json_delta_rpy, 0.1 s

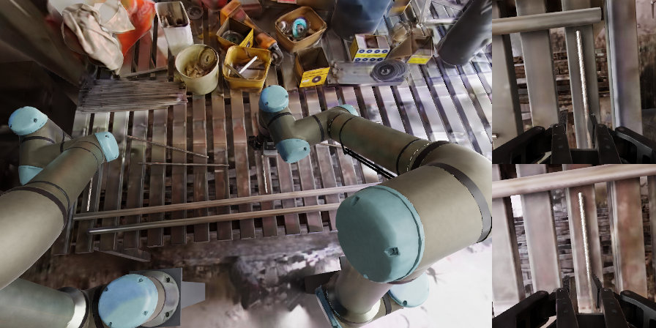R 445 -55 52, -1 0 -100, 10 100 -1, 31. L 420 559 59, 0 0 -100, 10 99 0, 30. Camera 13 50 976, 39 -3 -92, -7 -100 0

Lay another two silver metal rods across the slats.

{"right": {"position": {"x": 2.6, "y": -6.4, "z": 3.6}, "rotation": {"roll": -0.1, "pitch": 0.0, "yaw": -2.4}, "grip": 0.35}, "left": {"position": {"x": 0.6, "y": -6.6, "z": 3.9}, "rotation": {"roll": 0.0, "pitch": 0.0, "yaw": -2.5}}}
